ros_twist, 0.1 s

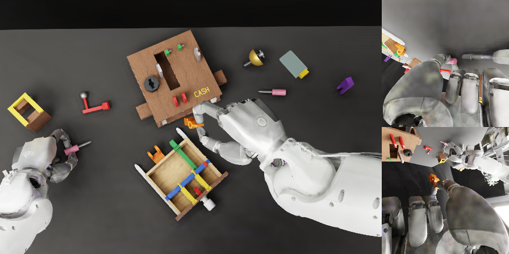R 446 -39 243, 28 69 -67, -94 5 -34, 3, tips -43 -85 189, -40 -95 188, -23 -75 100, -5 -78 94, 15 -85 83. L 472 257 10, 16 -34 -93, 90 43 0, 12, tips -38 87 191, -38 106 191, -17 77 102, 2 78 96, 21 80 84. Camera 260 -6 1026, 23 -3 -97, -11 -99 0

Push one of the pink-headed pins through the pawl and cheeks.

right_twist: {linear: {x: 0.000, y: 0.000, z: 0.000}, angular: {x: 0.00, y: 0.00, z: 0.00}}
right_gripper: {position: 0.000}
right_thumb: {thumb_x: 0.000, thumb_y: 0.000, thumb_z: 0.000}
right_index: {index_x: 0.000, index_y: 0.000, index_z: 0.000}
right_middle: {middle_x: 0.000, middle_y: 0.000, middle_z: 0.000}
right_ring: {ring_x: 0.000, ring_y: 0.000, ring_z: 0.000}
right_little: {little_x: 0.000, little_y: 0.000, little_z: 0.000}
left_twist: {linear: {x: -0.005, y: -0.008, z: 0.137}, angular: {x: 0.00, y: 0.00, z: 0.00}}
left_gripper: {position: 0.000}
left_thumb: {thumb_x: 0.000, thumb_y: 0.000, thumb_z: 0.000}
left_index: {index_x: 0.000, index_y: 0.000, index_z: 0.000}
left_middle: {middle_x: 0.000, middle_y: 0.000, middle_z: 0.000}
left_ring: {ring_x: 0.000, ring_y: 0.000, ring_z: 0.000}
left_little: {little_x: 0.000, little_y: 0.000, little_z: 0.000}
